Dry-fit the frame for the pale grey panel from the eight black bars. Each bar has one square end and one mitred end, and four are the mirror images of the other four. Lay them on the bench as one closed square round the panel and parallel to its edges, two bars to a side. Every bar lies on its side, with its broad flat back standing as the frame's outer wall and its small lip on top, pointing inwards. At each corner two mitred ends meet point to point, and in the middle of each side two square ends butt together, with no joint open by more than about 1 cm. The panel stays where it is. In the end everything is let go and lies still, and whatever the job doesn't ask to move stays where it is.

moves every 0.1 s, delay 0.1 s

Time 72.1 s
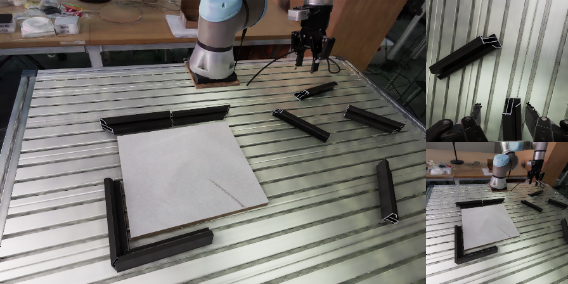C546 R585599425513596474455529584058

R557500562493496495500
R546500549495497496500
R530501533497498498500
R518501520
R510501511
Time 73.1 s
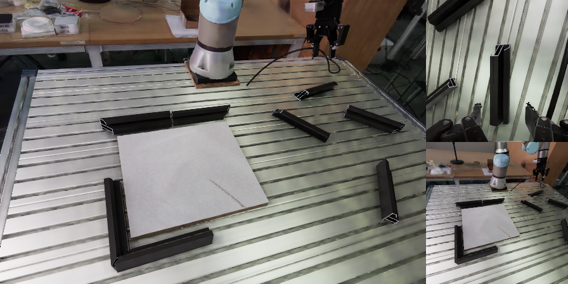C546 R603599445519593468453537580058

hold
R507510499
R515519499
R525539496
R533554493
R530558490
R524558487
R516548488
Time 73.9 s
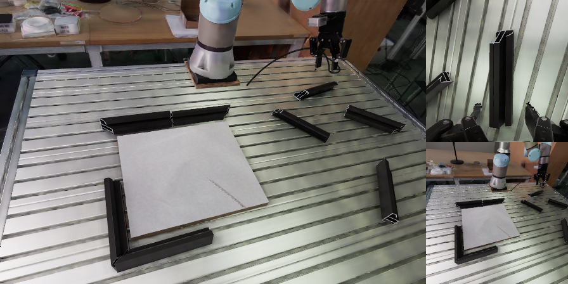C546 R610610443519593468453537580058

R510538489
R505525493
R503516496
R501509498
R500505499
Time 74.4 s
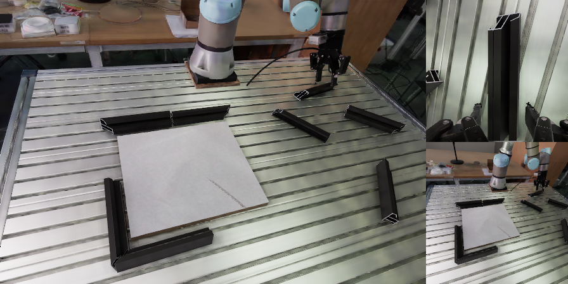C546 R614620440519593468453537580058

R500502500
hold
hold
hold
R500500500500500500460
R500500500500500500460
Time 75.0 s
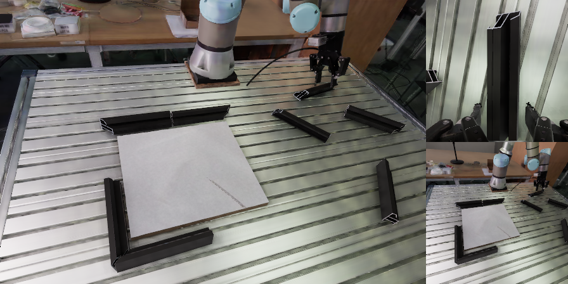C546 R614621440519593468453537580058

R500500500500500500460
hold
R500500500500500500460
R500500500500501500460
R500488500500501500460
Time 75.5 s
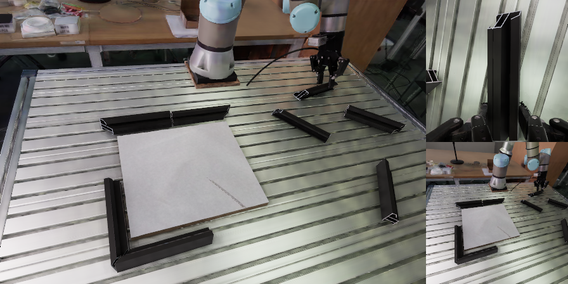C546 R614621440519593468453537580042

R500476500500501500460
R496451496
R492431493502501501490
R473435480507502504490
R455445468513503507490
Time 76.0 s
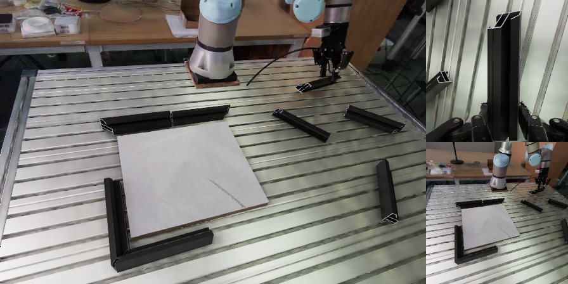C546 R613612440518593469453536581042

R439463457518504509490
R428478450521504510490
R422489447523505511490
R420495446524505511490
R419498446524505511490
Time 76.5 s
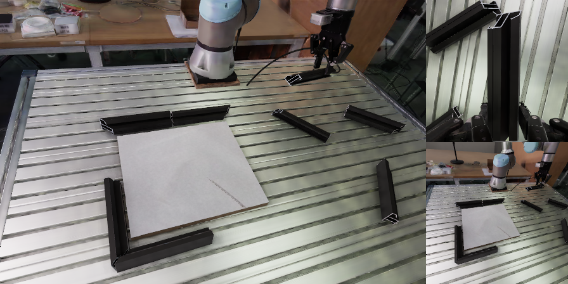C546 R595601426507599485454516587042

R419499445525505511490
R419499445525506510490
R419498444525506510490
R419498444525506509490
R418498444525506509490
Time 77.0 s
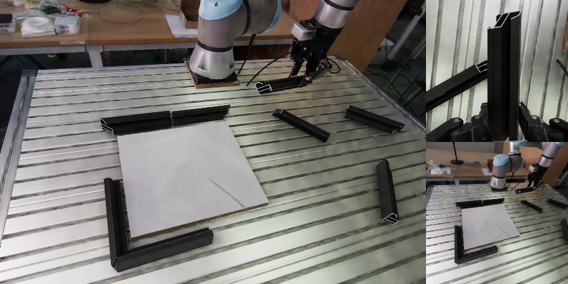C546 R571601409494599511459488590042

R418498443526505509490
R417498443526505509490
R418498443526505509490
R418499443527505509490
R427507450531505511490
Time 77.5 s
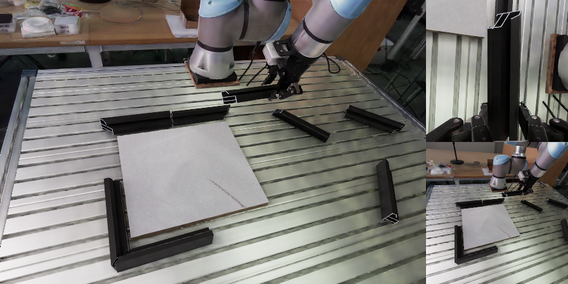C546 R547600391486592537467460586042

R437516457535504512490
R455525470537503512490
R471531482537502512490
R484535490530501510490
R492536495522500508490
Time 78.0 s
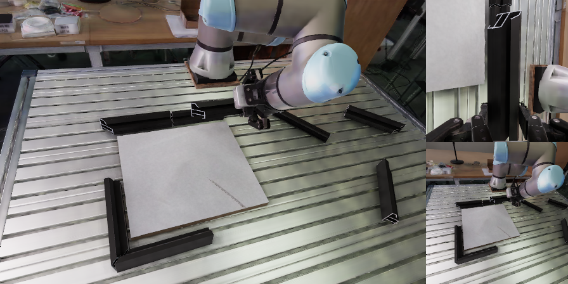C546 R530605379478571567477429567042

R496532498514500505490
R499528499507499503490
R499520500504500501490
R500513499
R500507499
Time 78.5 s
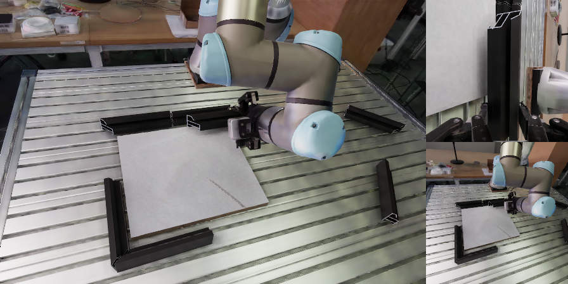C546 R529614379474559577481419555042

R500504499
hold
hold
hold
hold
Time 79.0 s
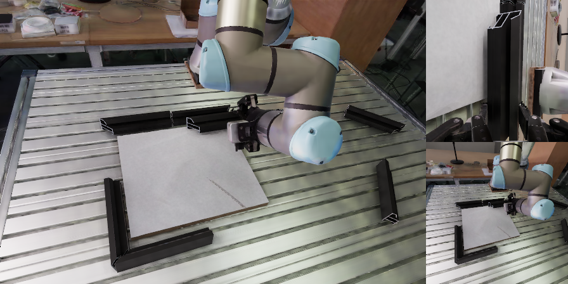C546 R529616379474558577481419555042

hold
R500498499500500500514
R501497498500500500507
R502495495500500500507
R503493492500500500507
R505487487497499500506
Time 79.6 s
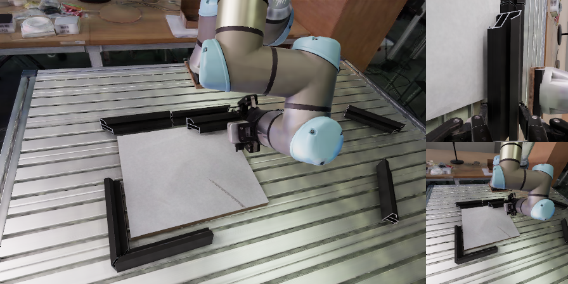C546 R529615378475558577481419555047

R506481483494499499500
R505472485483499495500
R504464488472500491500
R498460494463500488500
R493459499456500486500
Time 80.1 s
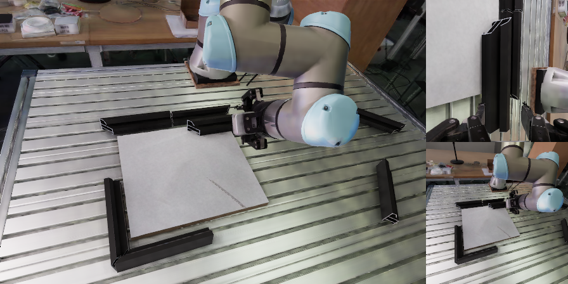C546 R530609374477568569478427564048

R485463504452500485500
R479467507450500484500
R476473508453500485500
R475477508456500486500
R479483507464499489500
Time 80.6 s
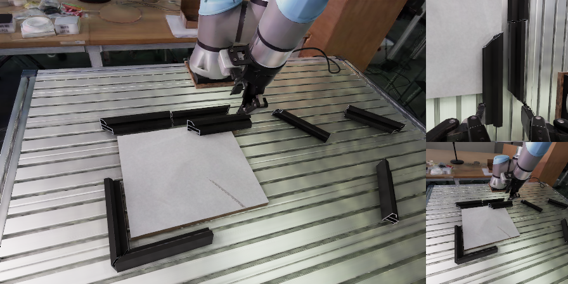C546 R526598374491595529470469590048

R483487506471499492500
R489492504481499495500
R493496503488500497500
R496498502494500499500
R498499501
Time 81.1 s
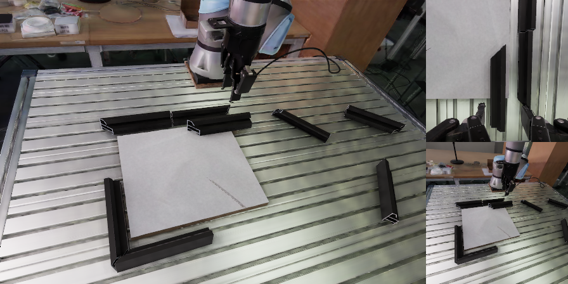C546 R521594376500600502468498595048

hold
hold
hold
hold
hold
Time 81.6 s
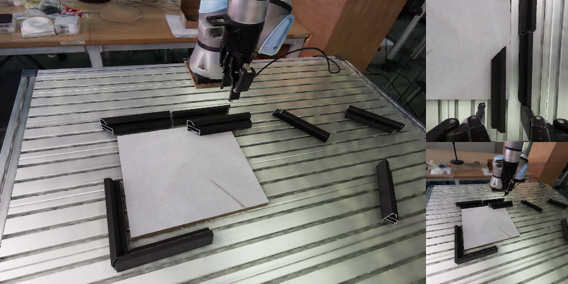C546 R521594376500600500468500595048

hold
R500510500
R499519500
R497536500
R496550501
R496553501
R497552501
R498543501
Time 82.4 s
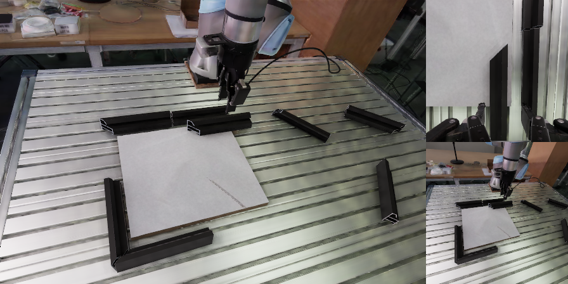C546 R520605376500600500468500595048

R499535501
R500523501
R500514501
R500508500
R500504500
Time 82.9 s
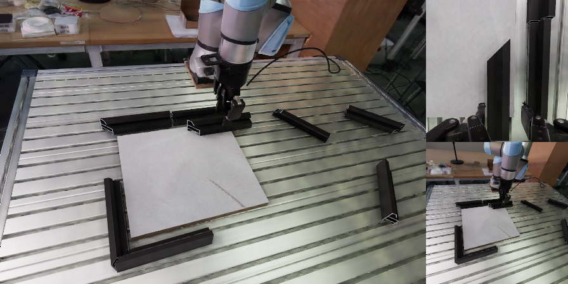C546 R520614376500600500468500595048

hold
hold
hold
hold
hold
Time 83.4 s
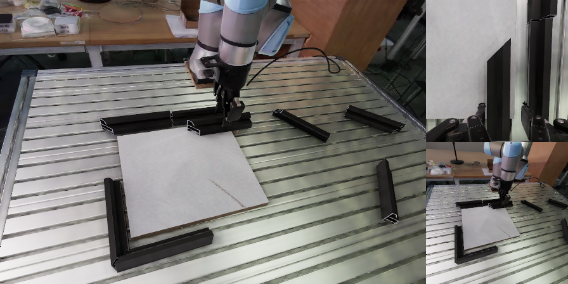C546 R520615376500600500468500595048

R500499500500500500460
R500499500500499500460
R499499500500499500460
hold
R499499499500500500464
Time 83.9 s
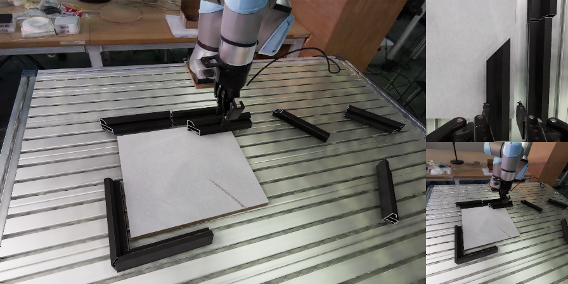C546 R520615376500600500468500595028

R499499499500501500480
R500487499500501500483
R500475500500501500483
R505466499500516500483
R511462498500531500490
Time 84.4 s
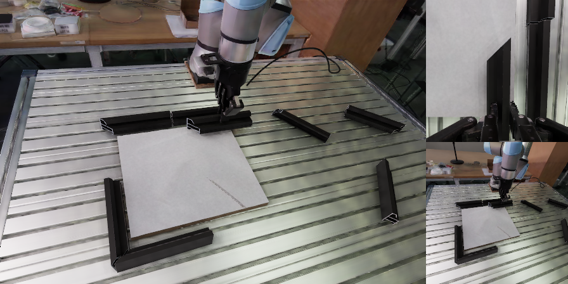C546 R520612376500600500468500595017

R517469497500549500490
R523478497500562500490
R526487496500571500490
R527493496500576500490
R528496495500579500490
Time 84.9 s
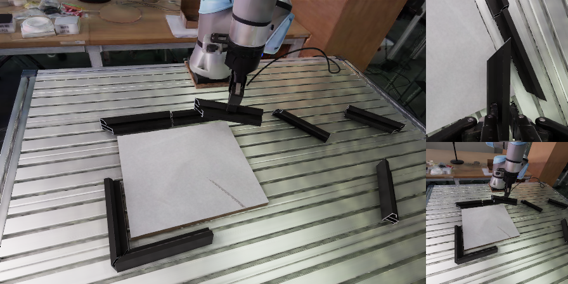C546 R524604375500600500518500598017

R529497495500581500490
R527501495500577500490
R526505495500573500490
R521512496500558500490
R516518497500543500490
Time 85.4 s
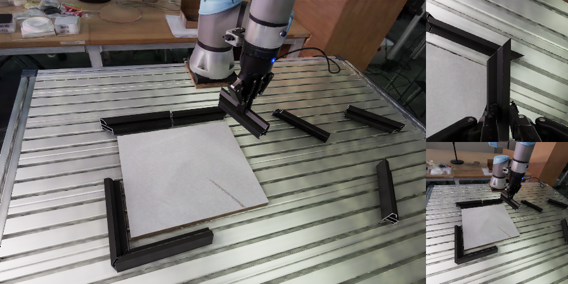C546 R532603374500600500581500559017

R510516498500527500490
R506513500500515500490
R504508501500508500490
R502505501500503500490
R501503501
